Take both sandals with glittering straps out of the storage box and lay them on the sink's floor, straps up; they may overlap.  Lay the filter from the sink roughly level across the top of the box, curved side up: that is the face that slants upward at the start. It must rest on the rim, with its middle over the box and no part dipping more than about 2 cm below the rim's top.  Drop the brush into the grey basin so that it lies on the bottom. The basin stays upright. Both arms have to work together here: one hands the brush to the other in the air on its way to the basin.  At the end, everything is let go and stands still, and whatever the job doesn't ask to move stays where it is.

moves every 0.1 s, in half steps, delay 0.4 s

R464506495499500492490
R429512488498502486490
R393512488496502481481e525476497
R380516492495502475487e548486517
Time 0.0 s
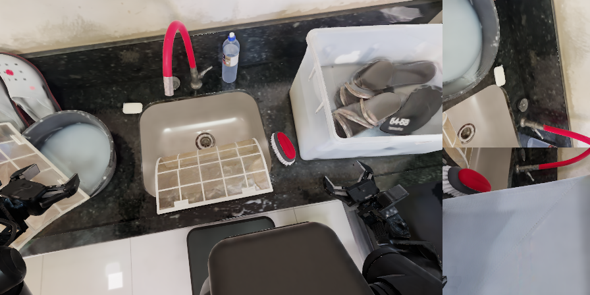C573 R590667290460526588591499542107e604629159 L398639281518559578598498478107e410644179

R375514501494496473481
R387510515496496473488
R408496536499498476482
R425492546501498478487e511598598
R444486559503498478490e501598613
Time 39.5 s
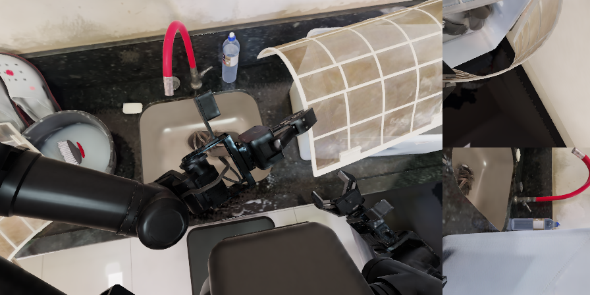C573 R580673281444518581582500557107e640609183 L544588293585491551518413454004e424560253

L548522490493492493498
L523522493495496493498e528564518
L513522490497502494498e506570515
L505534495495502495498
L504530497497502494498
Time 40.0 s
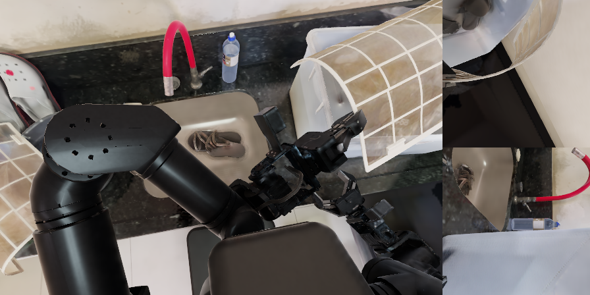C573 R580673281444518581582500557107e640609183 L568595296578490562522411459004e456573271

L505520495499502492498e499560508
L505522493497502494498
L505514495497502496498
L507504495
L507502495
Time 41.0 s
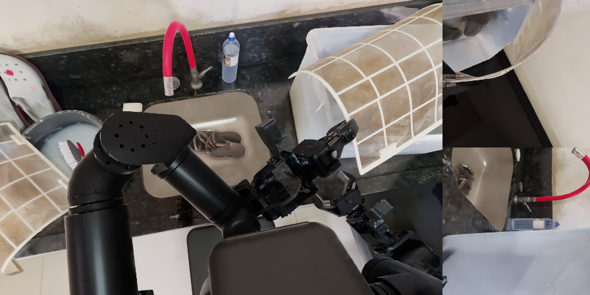C573 R580673281444518581582500557107e640609183 L570604296577489563521411459004e458587274

L503500496
L503500496
hold
hold
hold
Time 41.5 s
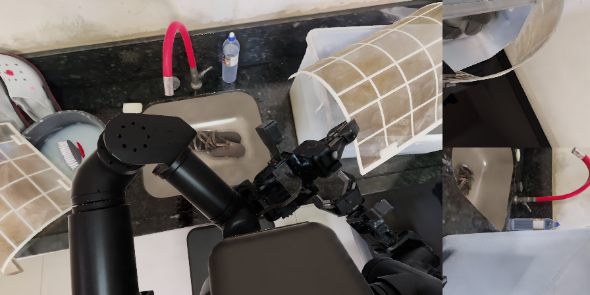C573 R580673281444518581582500557107e640609183 L570604295577489563520411460004e458590275

L500500500500500500540
L500500500500500500540
L500492500500500498540
L500492500500500498527e490522501
L483494492500500498521e478524499
L465504489500498500512
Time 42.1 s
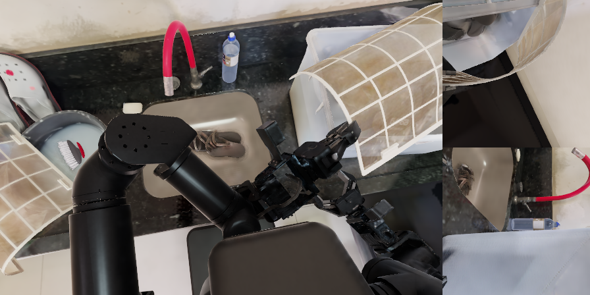C573 R580673281444518581582500557107e640609183 L571605295577490563520410461021e458591275

L436502479500500500511
L412496476502500500507e409512484
L405494487500498500510e389520473
L412502496498498502507
L430496499500500502510
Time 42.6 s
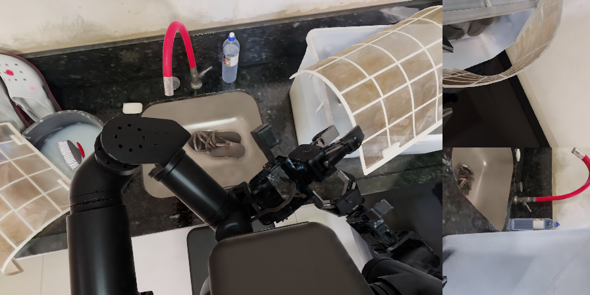C573 R580673281444518581582500557107e640609183 L566605293577489563519410461064e453593274

L443492500502500500507e418512461
L467492502e451516475
L488496502
L500496498
L500496498
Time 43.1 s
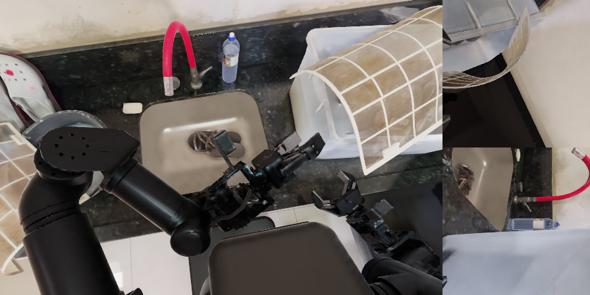C573 R580673281444518581582500557107e640609183 L546604290577489562519410461078e432594268

L500496498
L500496498
hold
hold
hold
hold
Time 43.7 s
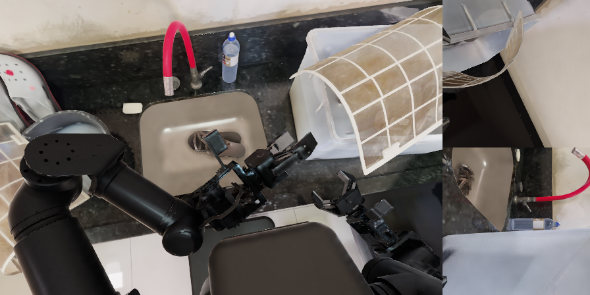C573 R580673281444518581582500557107e640609183 L543604290577489563519410460080e427596265

hold
hold
hold
hold
hold
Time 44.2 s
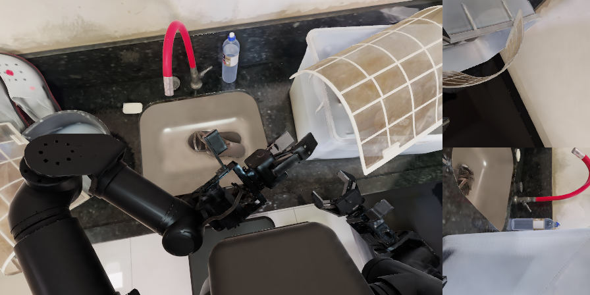C573 R580673281444518581582500557107e640609183 L543603290577489563519410460080e427596265

hold
hold
hold
hold
hold
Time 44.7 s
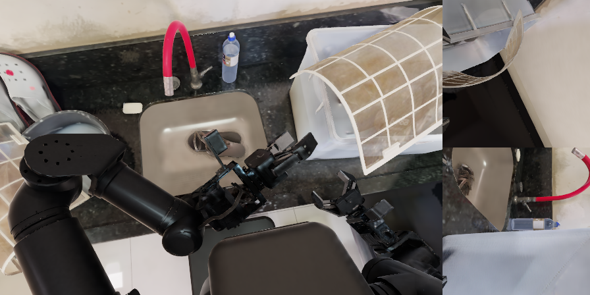C573 R580673281444518581582500557107e640609183 L543603290577489563519410460080e427596265

done
